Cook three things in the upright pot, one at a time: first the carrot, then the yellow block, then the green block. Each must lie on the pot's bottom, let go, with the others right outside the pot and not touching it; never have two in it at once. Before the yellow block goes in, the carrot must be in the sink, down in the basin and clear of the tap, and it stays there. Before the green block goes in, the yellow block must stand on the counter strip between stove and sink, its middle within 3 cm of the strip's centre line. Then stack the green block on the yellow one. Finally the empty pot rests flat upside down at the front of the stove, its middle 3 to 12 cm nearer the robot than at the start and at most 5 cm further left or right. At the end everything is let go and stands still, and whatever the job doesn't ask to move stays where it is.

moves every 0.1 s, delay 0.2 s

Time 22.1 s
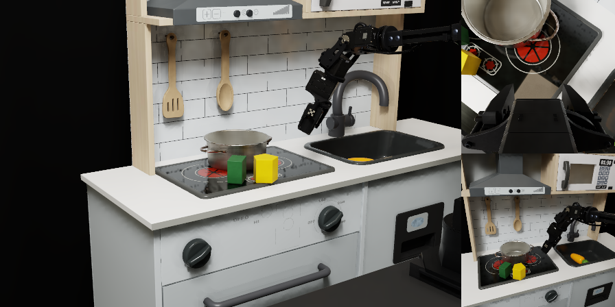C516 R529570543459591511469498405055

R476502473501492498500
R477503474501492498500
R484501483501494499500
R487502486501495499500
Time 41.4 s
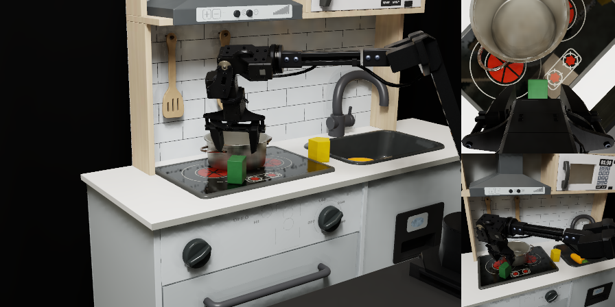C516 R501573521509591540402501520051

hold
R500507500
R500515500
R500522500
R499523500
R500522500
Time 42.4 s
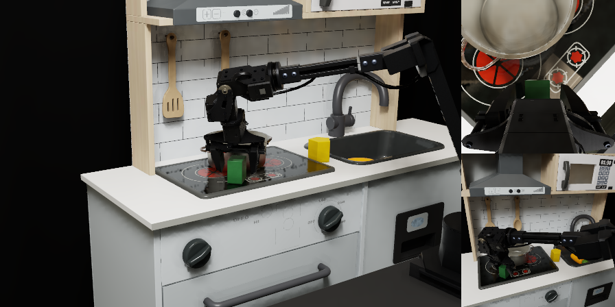C516 R501583521510591540402502522037

R500503500500499500476
R500503500500499500476
R499503500500499500476
R501490500
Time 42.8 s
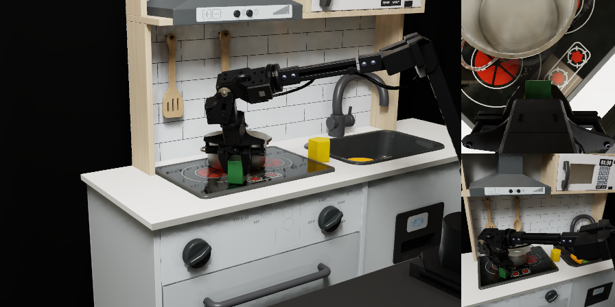C516 R501583521510591540402502522025

R501477499
R500472499
R499471499
R500481499
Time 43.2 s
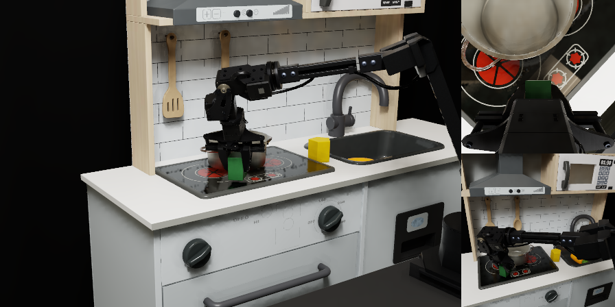C516 R501579522511591541402503521025

R500490499
R500496499
R500496499
R500496499
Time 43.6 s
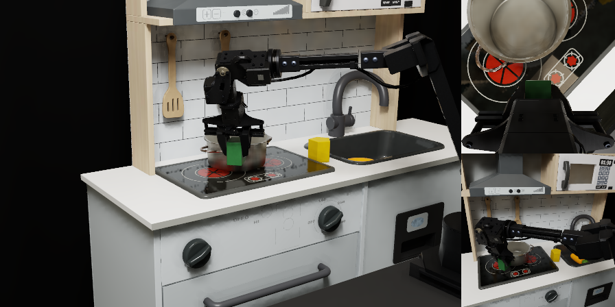C516 R500575521510591541402502521025

R500497500
R500497500
hold
hold
hold
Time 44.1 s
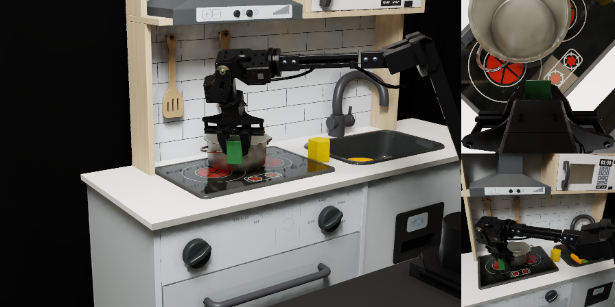C516 R500574521510591541402502521025

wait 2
R499492504500496500490
R500483509500491499490
R500477515500487501490
R500474520500484501490
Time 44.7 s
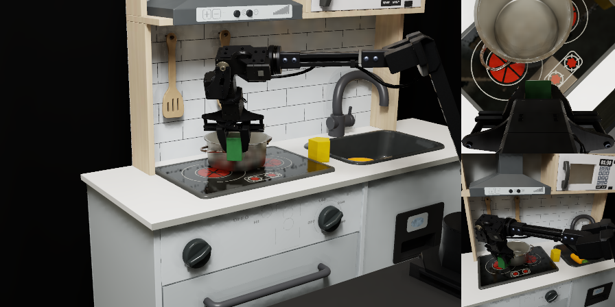C516 R500572522509591541401503514025

R500476528500485502490
R501481532500487502490
R502492535499486501490
R502501538499485501490
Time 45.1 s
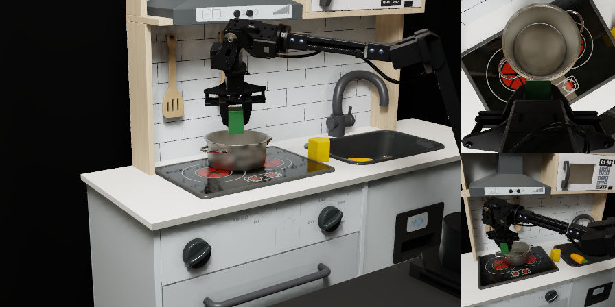C516 R500562529500591542401505490025

R502513535500487501490
R502523532499488501490
R503530521499491500490
R503533515499495500490
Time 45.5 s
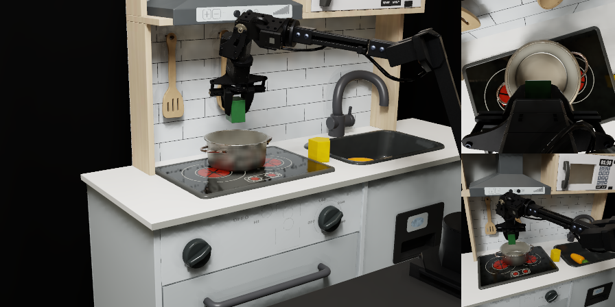C516 R499563543487591539407502463025

R503535507499497499490
R502534503
R502532502
R501529503
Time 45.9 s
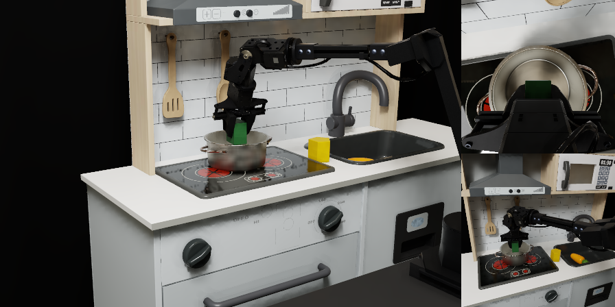C516 R499575546484591538410502457025

R502518503499501500526
R503510503499501499525
R502504504500502500521
R502504503
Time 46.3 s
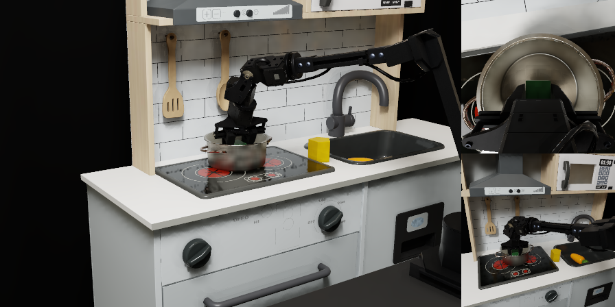C516 R499581546484591537409501458046

R502504503
R502504503
R501504502
R500492500
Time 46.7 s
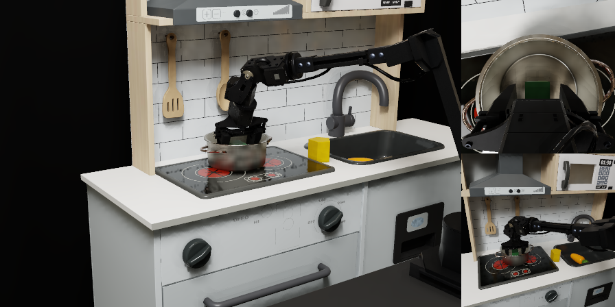C516 R500581546483591537409501458049

R499480498
R498473498
R498473497
R498484496
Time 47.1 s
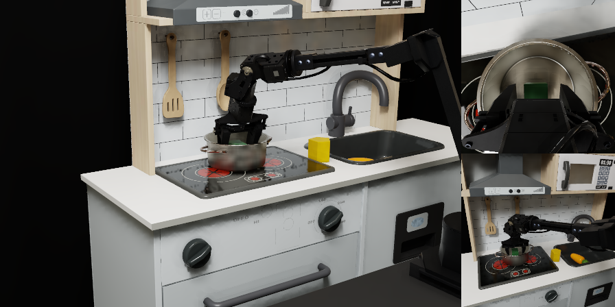C516 R500578547485591537408501460049

R498492497
R499497497
R499497498
R499496498
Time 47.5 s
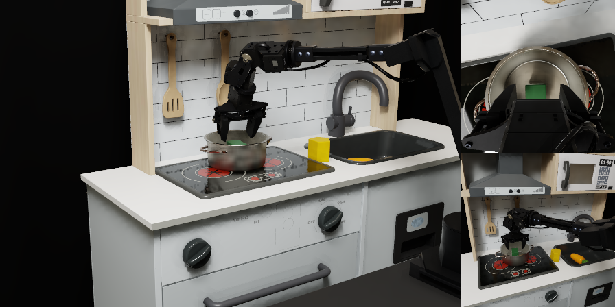C516 R499574547485591538408501460049

R500497497
R499497498
R499498498
hold
hold
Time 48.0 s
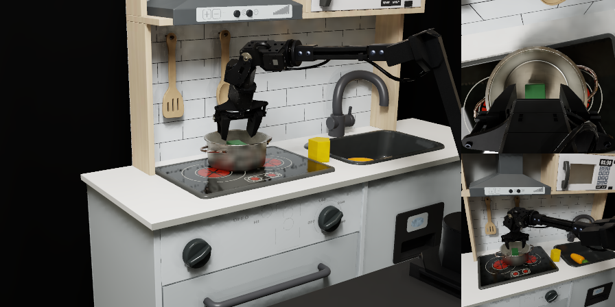C516 R500573547485591538408502460049

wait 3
R500508501
R501515502
R501522502
R501525502
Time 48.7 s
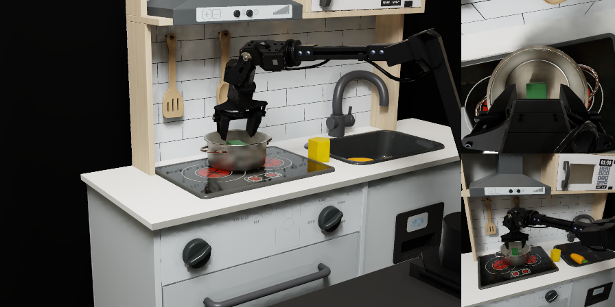C516 R500574547485591538409502460049

R502524503
R503521504
R502514504500500500460
R502509503500500499460
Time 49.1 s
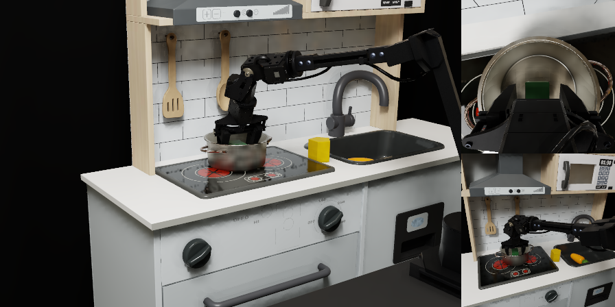C516 R499581546483591537409500458049

R501505502500501499464
R502505503501501499475
R502505503501500499475
R502505503500501499475
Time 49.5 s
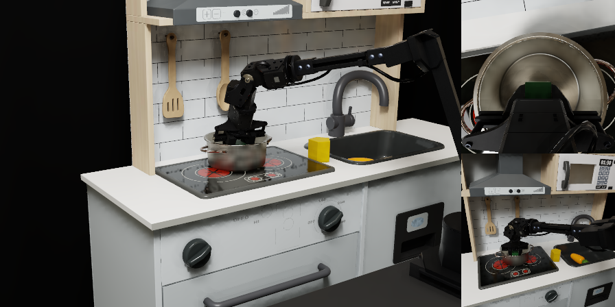C516 R499583546483591537409500458025

R501494501
R501483501
R500470501
R498459499
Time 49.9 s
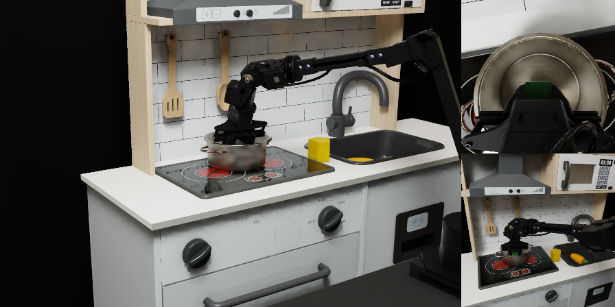C516 R499582546483591537409500458025

R498465500
R498473498
R499483498
R499492498
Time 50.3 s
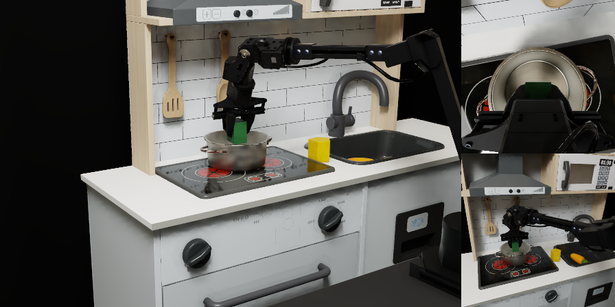C516 R499571547486591538409503459025

R499495498
R499496498
R500495499
R500495499
R500497499
